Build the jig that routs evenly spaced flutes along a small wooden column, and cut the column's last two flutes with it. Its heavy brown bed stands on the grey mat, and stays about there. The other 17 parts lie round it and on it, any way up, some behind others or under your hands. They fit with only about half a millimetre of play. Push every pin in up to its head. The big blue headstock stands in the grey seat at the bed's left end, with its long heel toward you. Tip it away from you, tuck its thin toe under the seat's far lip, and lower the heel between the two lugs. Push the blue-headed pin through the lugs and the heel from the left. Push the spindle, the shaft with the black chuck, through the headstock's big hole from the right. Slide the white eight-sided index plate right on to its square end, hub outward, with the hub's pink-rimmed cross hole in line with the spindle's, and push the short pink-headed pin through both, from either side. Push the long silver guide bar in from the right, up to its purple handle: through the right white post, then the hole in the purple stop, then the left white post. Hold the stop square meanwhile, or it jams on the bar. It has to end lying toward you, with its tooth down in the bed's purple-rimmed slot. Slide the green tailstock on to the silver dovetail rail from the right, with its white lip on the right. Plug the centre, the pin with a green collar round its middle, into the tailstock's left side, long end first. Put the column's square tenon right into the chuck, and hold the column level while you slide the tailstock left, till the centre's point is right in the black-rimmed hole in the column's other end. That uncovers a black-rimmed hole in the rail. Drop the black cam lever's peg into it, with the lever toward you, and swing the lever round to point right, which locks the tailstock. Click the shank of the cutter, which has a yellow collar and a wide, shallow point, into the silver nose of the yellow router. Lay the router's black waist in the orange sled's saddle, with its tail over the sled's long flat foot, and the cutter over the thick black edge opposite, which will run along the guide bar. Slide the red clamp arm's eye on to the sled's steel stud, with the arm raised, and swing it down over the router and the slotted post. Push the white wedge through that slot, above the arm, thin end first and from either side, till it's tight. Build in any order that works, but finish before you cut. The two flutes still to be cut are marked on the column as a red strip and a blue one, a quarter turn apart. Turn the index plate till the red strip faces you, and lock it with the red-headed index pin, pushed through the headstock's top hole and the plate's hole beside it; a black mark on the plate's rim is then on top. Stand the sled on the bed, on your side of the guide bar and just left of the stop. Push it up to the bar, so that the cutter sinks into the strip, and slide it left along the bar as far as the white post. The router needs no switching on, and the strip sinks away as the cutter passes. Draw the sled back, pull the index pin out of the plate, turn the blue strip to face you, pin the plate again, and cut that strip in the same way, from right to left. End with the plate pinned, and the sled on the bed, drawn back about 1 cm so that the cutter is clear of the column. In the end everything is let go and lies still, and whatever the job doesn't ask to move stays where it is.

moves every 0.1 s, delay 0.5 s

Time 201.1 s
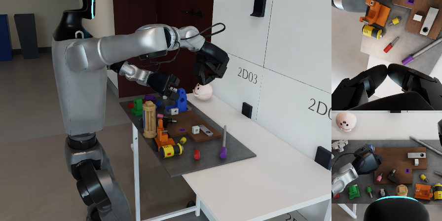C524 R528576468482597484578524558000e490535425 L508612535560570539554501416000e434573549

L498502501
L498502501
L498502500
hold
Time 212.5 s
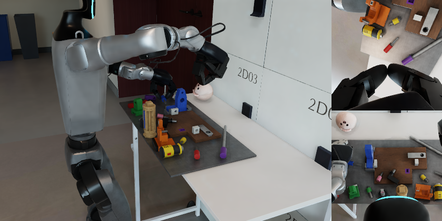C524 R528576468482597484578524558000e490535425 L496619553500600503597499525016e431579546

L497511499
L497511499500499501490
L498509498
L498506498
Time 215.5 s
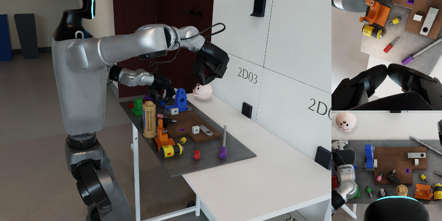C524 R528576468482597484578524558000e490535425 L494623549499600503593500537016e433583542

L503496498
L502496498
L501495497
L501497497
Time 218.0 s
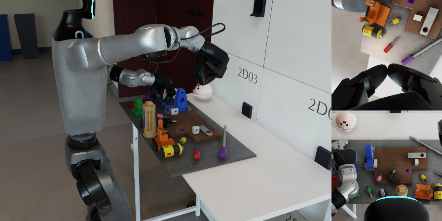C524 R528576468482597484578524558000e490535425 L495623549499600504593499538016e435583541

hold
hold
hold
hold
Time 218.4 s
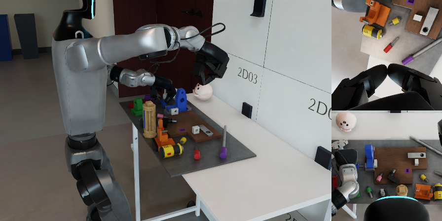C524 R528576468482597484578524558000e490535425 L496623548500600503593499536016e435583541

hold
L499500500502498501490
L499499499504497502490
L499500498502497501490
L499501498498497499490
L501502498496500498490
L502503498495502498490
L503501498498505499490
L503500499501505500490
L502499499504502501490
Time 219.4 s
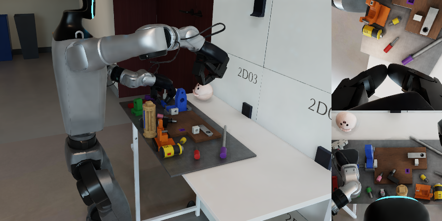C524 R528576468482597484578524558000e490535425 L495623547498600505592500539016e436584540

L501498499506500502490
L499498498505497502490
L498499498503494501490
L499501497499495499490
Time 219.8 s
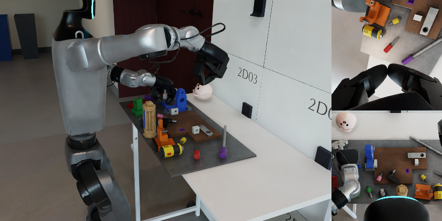C524 R528576468482597484578524558000e490535425 L496623546500600501593500536016e436584540

L500502497496497498490
L502502497495501497490
L502502498495503498490
L502500497499503499490
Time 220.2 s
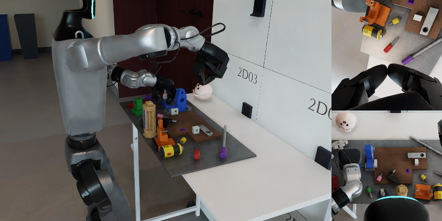C524 R528576468482597484578524558000e490535425 L497623545498600505593500537016e437584540

L501498497502501500490
L501498498503500500490
L501499498
hold
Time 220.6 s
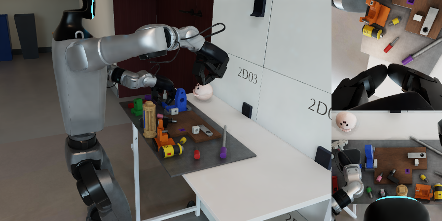C524 R528576468482597484578524558000e490535425 L497623544499600502592500538016e437584539

hold
hold
hold
hold
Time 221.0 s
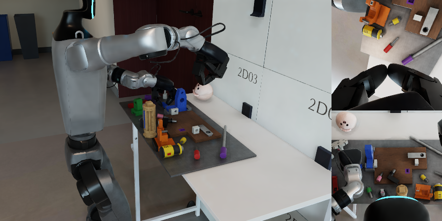C524 R528576468482597484578524558000e490535425 L497623544499600503593500537016e437584539

hold
hold
L500499499502499501490
L500498498503498502490
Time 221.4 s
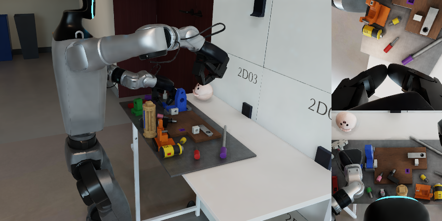C524 R528576468482597484578524558000e490535425 L497623544499600503593499537016e437584539

L500500498501497501490
L500501497498497499490
L502501497496500498490
L502501498495502497490
L502500499497505499490
L502499499500505500490
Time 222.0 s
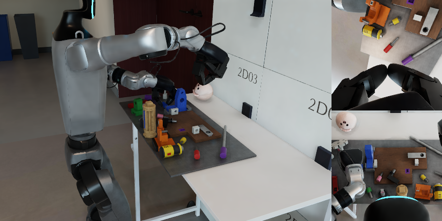C524 R528576468482597484578524558000e490535425 L497623543498600505592500539016e438584538

L502499499504503501490
L501498498505500502490
L501499497504498501490
L500499496502496500490
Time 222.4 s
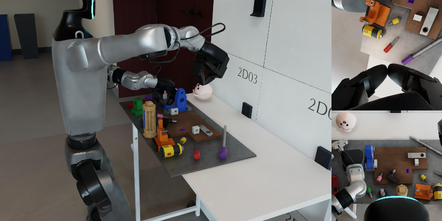C524 R528576468482597484578524558000e490535425 L498623542499600501593500537016e438585538

L501500495499496499490
L501501496496497498490
L503500496497501498490
L503499496499503499490
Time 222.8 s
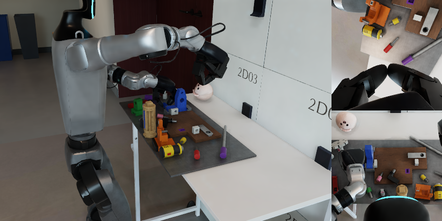C524 R528576468482597484578524558000e490535425 L498623542498600505593500536016e439584538

L503499497500504500490
L503499497500503500490
L502499497
L502499497
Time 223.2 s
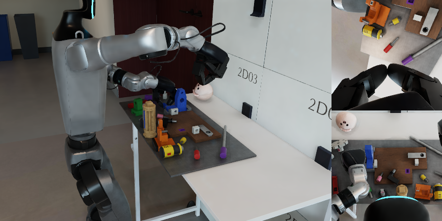C524 R528576468482597484578524558000e490535425 L498623541498600504592500540016e440585537

L502499497
L502499497
L502499497
L502499497
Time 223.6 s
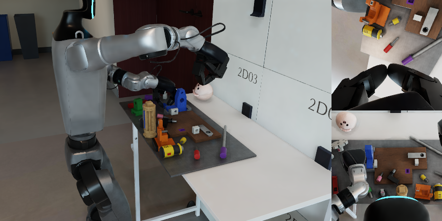C524 R528576468482597484578524558000e490535425 L498623541498600504592500538016e439585537

L502499497
L502499497
L501499498
hold
L501499498
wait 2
L501500500500502503490
L501499500500503507490
L500500500499501509490
L499500502499497509490
L498500503499494505490
L498500504498493502490
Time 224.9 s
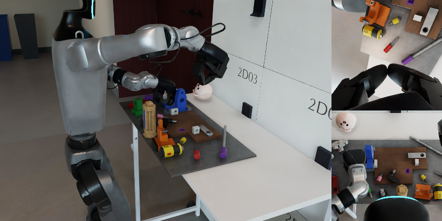C524 R528576468482597484578524558000e490535425 L498623541498600504593501538016e440584537

L499501504498494497490
L499501504497496493490
L500501504499499491490
L500500503501503491490
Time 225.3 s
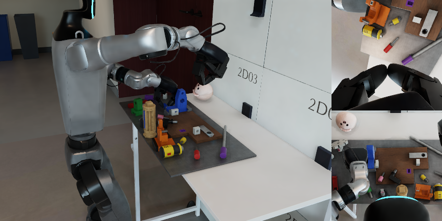C524 R528576468482597484578524558000e490535425 L498623539489599502593510536016e442583538

L500500503504502494490
L501499501505500497490
L500499502505498499490
L500500502503498499490
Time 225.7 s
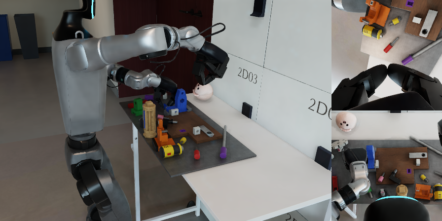C524 R528576468482597484578524558000e490535425 L498623539492600499592508539016e442584537

L500500503
L500500503
L500500503
L500500503
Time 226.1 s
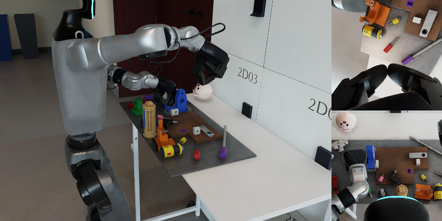C524 R528576468482597484578524558000e490535425 L498623539498600501593501537016e439585537

L500500503
L500500503
L500500502
L500500502
L499500502
L499500502
L499500502
L499500502501500500530
L499500502501500500530
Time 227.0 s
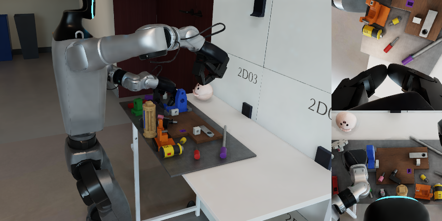C524 R528576468482597484578524558000e490535425 L498623539499600503593500538016e440585537

L499500501500500500524
L497502503500498502516
L497502503500498502511
L497502503500498502508
L498502502500499501507
L499501502500500501506
L499501501500500500505
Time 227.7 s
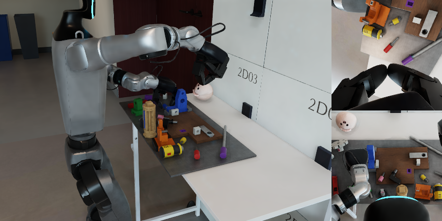C524 R528576468482597484578524558000e490535425 L499623538501600503593498536031e440585536

L499501500500500500505
L497494505500500500505
L495488511500500500505
L494483514499500500505
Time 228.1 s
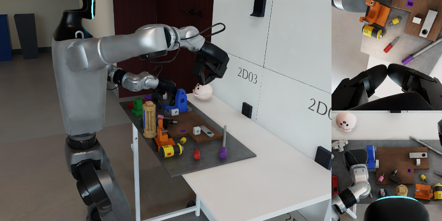C524 R528576468482597484578524558000e490535425 L499623539499600503593499537036e440585537

L495481513499500499505
L498486507
L501492502
L502496499
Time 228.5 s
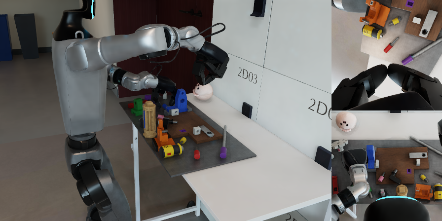C524 R528576468482597484578524558000e490535425 L498622541498600504593500538037e439584538

L501497500
L501497500
L501498500
hold
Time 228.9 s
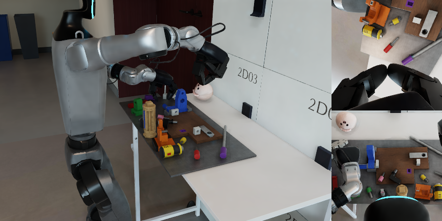C524 R528576468482597484578524558000e490535425 L496617545499600504593500538037e437582542

hold
hold
hold
L494489486496508500505
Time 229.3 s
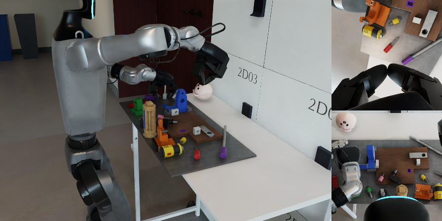C524 R528576468482597484578524558000e490535425 L496617545499600504593500537037e437582542

L488478473493515500505
L483478462491520500505
L482487457490522501505
L487496470493515501505
L487497471493515501505
L485497468492516500505
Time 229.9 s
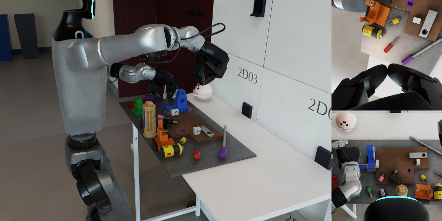C524 R528576468482597484578524558000e490535425 L495614543499600502594500534037e436581543

L487498475493513500505
L489495475494513500505
L489494477494512500505
L487494475494513501505
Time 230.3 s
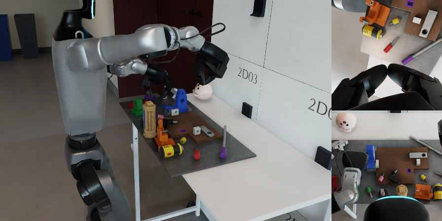C524 R528576468482597484578524558000e490535425 L491609531499600492599502512038e431579546

L490497483495508501505
L492497486496507501505
L492498487496506501505
L492499487496507501505
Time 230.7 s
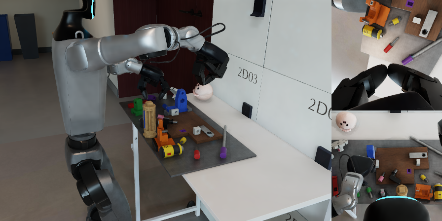C524 R528576468482597484578524558000e490535425 L487608522497599485600502496038e429579546

L493499489497506501500
L493499490497505501500
L494499491498504501500
L494500491498504501500
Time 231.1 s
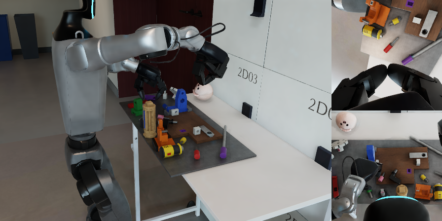C524 R528576468482597484578524558000e490535425 L484605516496598480599501484039e428578547

L494500492498504502500
L494501492498504502500
L495502495498502502500
L497502497
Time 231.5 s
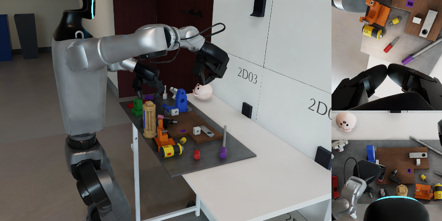C524 R528576468482597484578524558000e490535425 L483604513494597478598501478039e427578547

L498502498
L498502498
L498502498
L498502498
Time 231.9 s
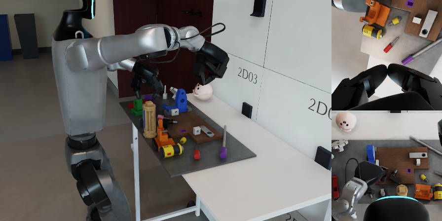C524 R528576468482597484578524558000e490535425 L481603511493597477597501474039e427578547

L498502499
L498502499
L498502499
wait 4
L500507499
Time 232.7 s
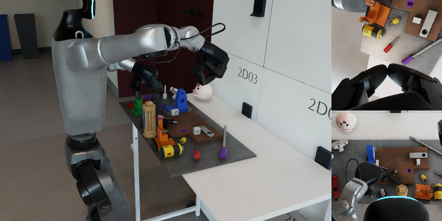C524 R528576468482597484578524558000e490535425 L481604510492597476597501474039e427579547

L500514497
L500520496
L500521496
L499521496
L499519497
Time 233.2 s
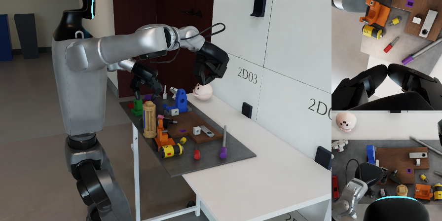C524 R528576468482597484578524558000e490535425 L481604510492597476596502474039e427579546

L500514498
L500512498
L499510498
L498510498
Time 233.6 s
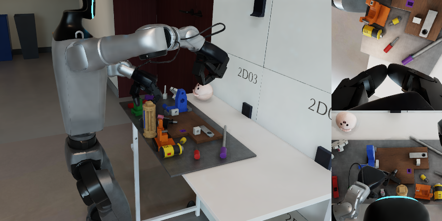C524 R528576468482597484578524558000e490535425 L480611508492596475597501474039e425582544

L499507499
L499507499
L498508499
L497509499
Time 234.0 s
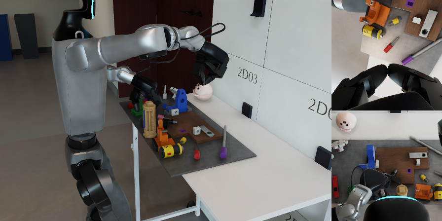C524 R528576468482597484578524558000e490535425 L480615507492597475597501474039e425583543

L499506499
L500503499500501500487
L500502499500501500487
L499501500500501500491
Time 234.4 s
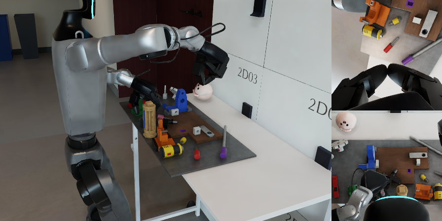C524 R528576468482597484578524558000e490535425 L479618506492597475597501474039e424584542

L499501501500500500495
hold
hold
hold
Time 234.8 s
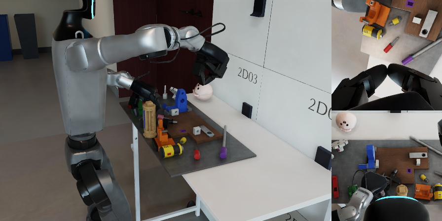C524 R528576468482597484578524558000e490535425 L479619506492597475596501474034e423585542

L500500500500500500471
L500500500500500500471
L500500500500500500480
L500500500500500500488
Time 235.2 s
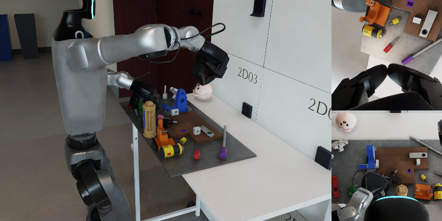C524 R528576468482597484578524558000e490535425 L479619506492597475596501473031e423585542

L500500500500500500488
L500500500500500500488
hold
hold
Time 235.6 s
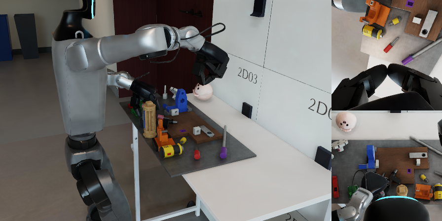C524 R528576468482597484578524558000e490535425 L479619506492597475596501473015e423584542

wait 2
L500489500
L500478500
L515474501500501499490
L530476502500502498490
L533484502500502500490
L533492502500502501490
L537496503500503501490
L542498503500503501490
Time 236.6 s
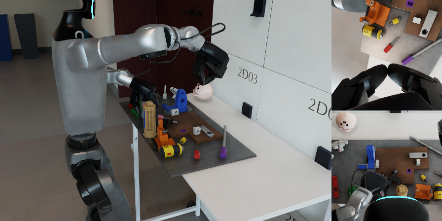C524 R528576468482597484578524558000e490535425 L479616506491597475596502473015e424584542

L529498503
L530499503500501500490
L534498504500502499490
L539497504
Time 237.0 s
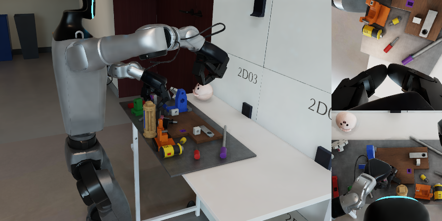C524 R528576468482597484578524558000e490535425 L492610506491597476595501470015e435582542

L530498504499501499490
L525499503499501499490
L522499502
L521498501500502499490
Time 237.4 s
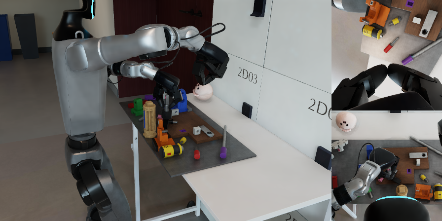C524 R528576468482597484578524558000e490535425 L501611507489597477595502467015e442580540

L518497501
L516496501
L514496500
L513496500
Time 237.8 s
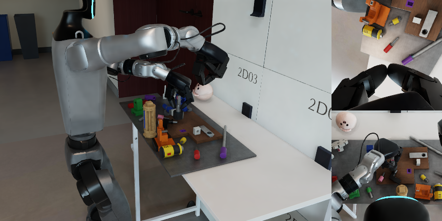C524 R528576468482597484578524558000e490535425 L511612508489597476594502466015e449578537

L513496499
L513495500
L511495499500501498490
L507494499
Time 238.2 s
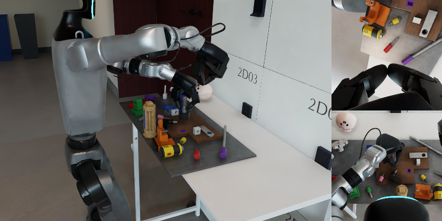C524 R528576468482597484578524558000e490535425 L516613509488597477593503465015e453577535

L505493498
L505493498
L505492498
L505493498
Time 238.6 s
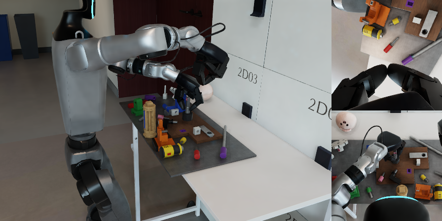C524 R528576468482597484578524558000e490535425 L519613509488597477594503465015e456576533

L503495498
L502497499
L501498499
hold
